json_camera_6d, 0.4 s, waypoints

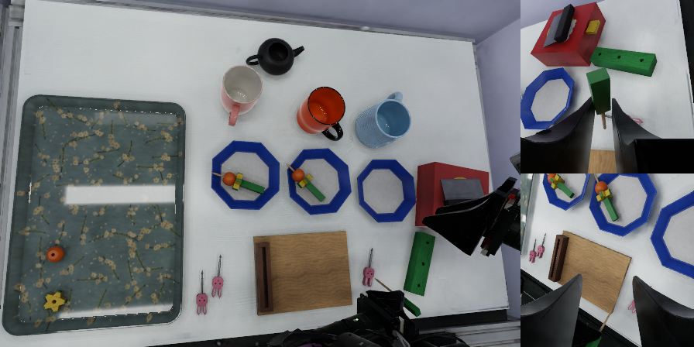R 292 70 536, -68 -40 61, 72 -22 66, 47. L 253 230 591, 92 -14 36, 5 97 25, 15. Camera 708, 21 -15 -97
{"right": {"position": [0.292, 0.070, 0.536], "rotation": [0.125, -0.892, -0.435, 0.719, -0.220, 0.659], "gripper": 0.047}, "left": {"position": [0.253, 0.230, 0.591], "rotation": [0.379, 0.208, -0.902, 0.055, 0.968, 0.246], "gripper": 0.015}}

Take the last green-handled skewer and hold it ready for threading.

{"right": {"position": [0.209, 0.115, 0.521], "rotation": [0.098, -0.990, 0.101, 0.363, 0.130, 0.923], "gripper": 0.048}, "left": {"position": [0.123, 0.176, 0.556], "rotation": [0.464, 0.699, -0.544, 0.052, 0.592, 0.804], "gripper": 0.000}}
